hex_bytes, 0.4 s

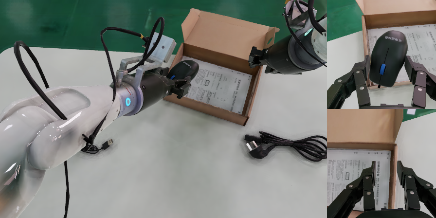R 238 544 426, 0 85 52, 94 17 -29, 35. L 24 553 406, 42 63 65, 86 -6 -50, 57. Camera 647, -2 87 49, 100 2 0

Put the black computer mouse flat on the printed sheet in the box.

800800800800800800A4784F8EE8EC80281F7C6931
